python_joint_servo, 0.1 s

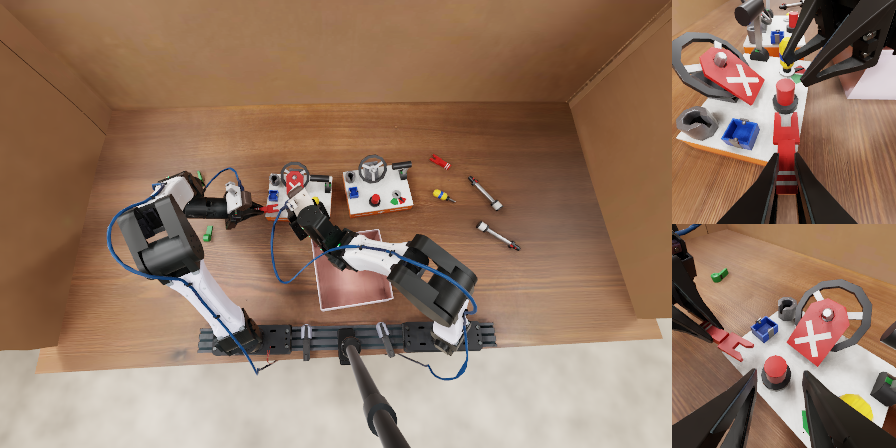R joints 53 114 57 25 13 7, 345 136 93, 69 52 -51, 60 -80 1, 40. L joints 23 124 77 -66 57 116, 346 243 75, 14 -86 -50, -99 -16 1, 13. Camera 31 33 899, 31 -1 -95, -2 -100 0
right.servo_j([0.918, 1.991, 1.000, 0.443, 0.229, 0.127])
right.gripper.move(0.040)
left.servo_j([0.394, 2.170, 1.352, -1.144, 0.989, 2.021])
left.gripper.move(0.013)

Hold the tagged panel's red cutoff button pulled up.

right.servo_j([0.935, 2.014, 1.027, 0.441, 0.254, 0.147])
left.servo_j([0.394, 2.163, 1.349, -1.135, 0.991, 2.018])
left.gripper.move(0.000)
